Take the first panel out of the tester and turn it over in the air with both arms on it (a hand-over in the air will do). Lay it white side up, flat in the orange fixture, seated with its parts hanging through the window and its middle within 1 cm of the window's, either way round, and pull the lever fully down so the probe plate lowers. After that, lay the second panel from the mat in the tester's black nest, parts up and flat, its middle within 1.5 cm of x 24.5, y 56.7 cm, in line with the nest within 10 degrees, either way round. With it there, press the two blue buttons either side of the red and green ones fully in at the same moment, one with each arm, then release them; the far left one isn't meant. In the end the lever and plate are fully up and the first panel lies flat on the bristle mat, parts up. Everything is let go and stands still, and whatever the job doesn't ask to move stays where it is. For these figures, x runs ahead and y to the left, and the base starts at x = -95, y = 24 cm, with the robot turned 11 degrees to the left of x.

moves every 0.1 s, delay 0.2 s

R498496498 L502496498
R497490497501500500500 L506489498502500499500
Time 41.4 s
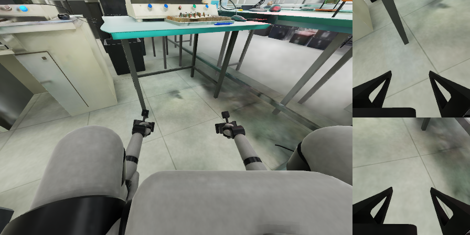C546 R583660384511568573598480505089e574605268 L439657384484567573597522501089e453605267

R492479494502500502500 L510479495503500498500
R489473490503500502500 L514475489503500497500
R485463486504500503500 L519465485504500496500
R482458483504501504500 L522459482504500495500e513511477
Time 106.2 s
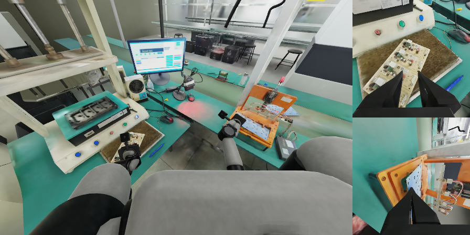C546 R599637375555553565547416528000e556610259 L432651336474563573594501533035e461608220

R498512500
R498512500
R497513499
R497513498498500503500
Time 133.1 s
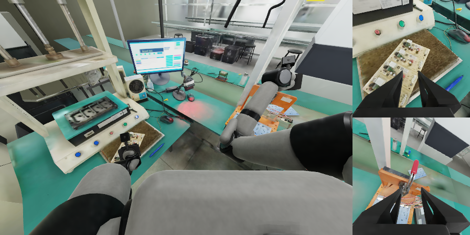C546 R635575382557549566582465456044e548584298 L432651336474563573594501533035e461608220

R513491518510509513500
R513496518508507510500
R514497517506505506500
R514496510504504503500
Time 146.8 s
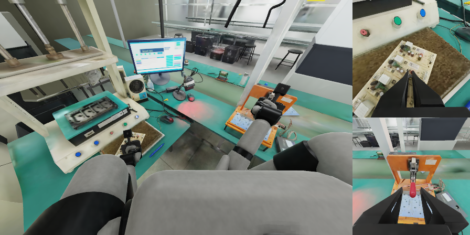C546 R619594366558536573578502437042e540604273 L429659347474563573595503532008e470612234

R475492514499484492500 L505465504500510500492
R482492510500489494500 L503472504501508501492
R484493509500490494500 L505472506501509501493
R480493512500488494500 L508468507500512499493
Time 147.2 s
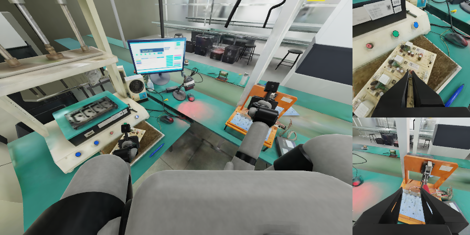C546 R610593372545533583589494454042e546607267 L430647348481563575597503523008e465611233

R479492513500487494500 L506464510501512500493
R477496516500487493500 L508463514502513501492
R472500520500485492500 L513466514500515500493
R476502517499487494500 L510472512500512501492
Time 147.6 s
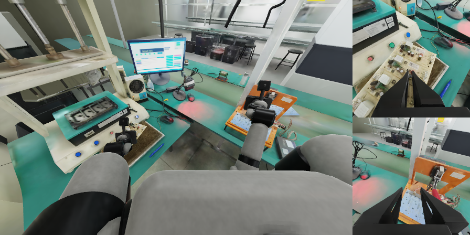C546 R603592376534532588594487468042e552609264 L432636351492564577600502508008e458610234

R479505516499489495493 L510475515502511501492
R475506520500488494493 L514481515501512500493
R471509522500487494500 L514482515500512500492
R474507522500487494496 L515483518500512500492e472486517
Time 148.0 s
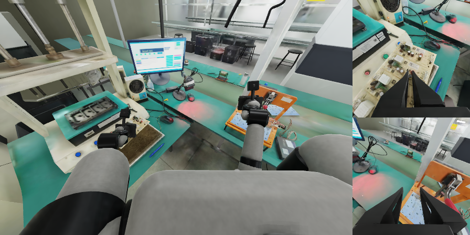C546 R594596382522532592597480484037e557609262 L437627356506563577600502491008e449607238

R473507523500487494500 L517486518500513500493e472484517
R471508523500487494500 L517488518500513500492
R471509523500486494495e516493509 L517485519501513500493
R473509523500487494495e517492511 L519485520501513500492
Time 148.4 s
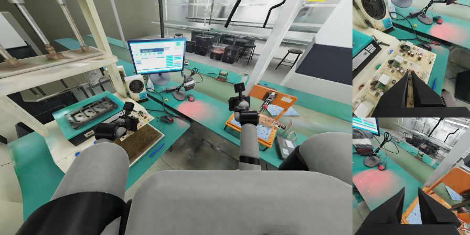C546 R583602391508532594596473501030e561608264 L442622362518564575597501475008e439602244

R475507522500488495500 L517486518501512500492
R481500515501491497500 L511489512501508500492
R484498512501492498495 L509491509501506500493
R484500512501493498495 L511494508500506500492
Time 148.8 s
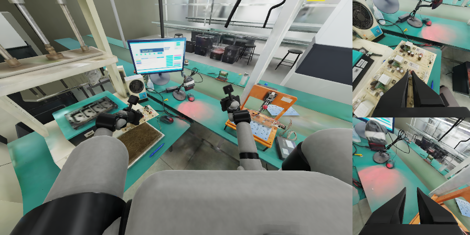C546 R574609398497534594593466516025e566606267 L447617369530564571592501461008e433598251

R483501512501493498500 L511494508500506499493e489488510
R486499510501494498500 L508492508501505500492e490488508
R489497508501495498500 L505494507501504501493
R490496507501495498500 L504496505501503500493
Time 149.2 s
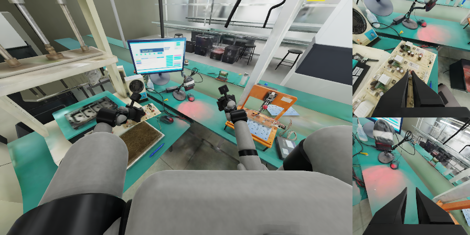C546 R570611402490534593590464523020e567604270 L451615371536564568589499454008e430595255

R491496506501496498500 L504496504501503500493
R492497506501496498500 L506496504501503500493
R490497507501496499500 L506495505501504500493
R491497507501496498500 L506496505501504500493
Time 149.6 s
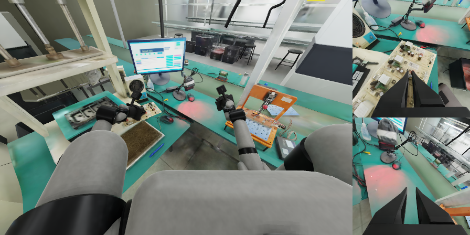C546 R567612404487535593589463527020e568603271 L452614373537564567587500451008e429593257

R493495505501497499500 L503497503
R495493503 L503498501
R497493502 L502499500
R497493502 L502499500
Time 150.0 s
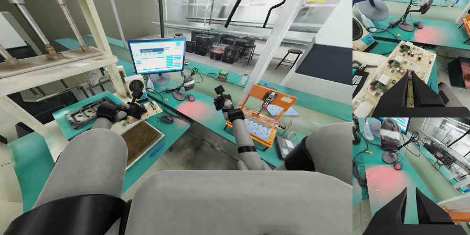C546 R565613405485535592588462529020e569603273 L453613374539564566586500449008e428591258

R497493502 L502499500
R498494501 L502499501
R498497500 L502500500
R499498500 L502499500
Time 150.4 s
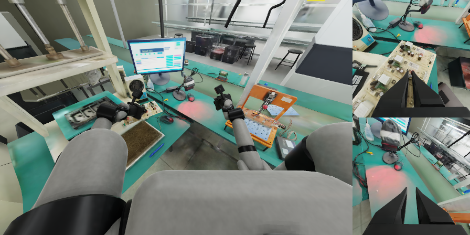C546 R565613406484535592588462529020e569603273 L453613374539564566586500449008e428591258

R499498500 L502499500
R499498500
R499498500
R499498500
R499498500
R499498500
R499498500
hold
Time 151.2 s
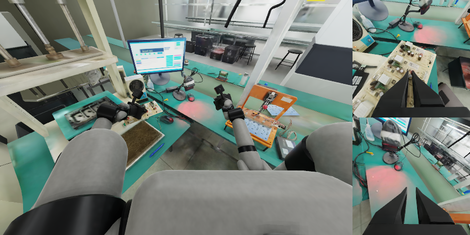C546 R565613406484535592587462530020e569603273 L453613375540563566586501448008e428591258

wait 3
B504502506
B507504511
B509506516
B510507517
B510508519
B510508520
B510508520
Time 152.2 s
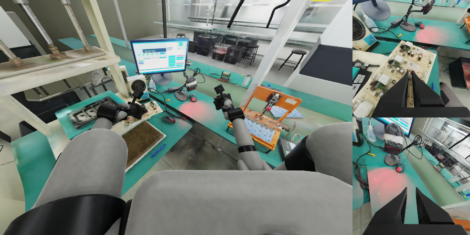C545 R561612407482535592587461531020e567603274 L450613374539563567586501449008e426591257

B510508519
B510508519
B510508519
B511508520
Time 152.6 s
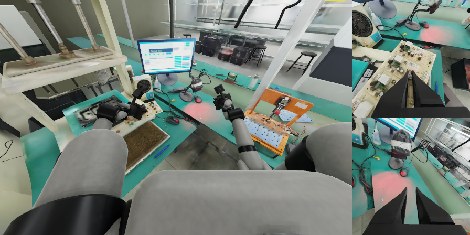C546 R566611407483535592587461530020e570601274 L455612375540563567586501448008e429590258

B511508520
B511508520
B510509519
B510509519
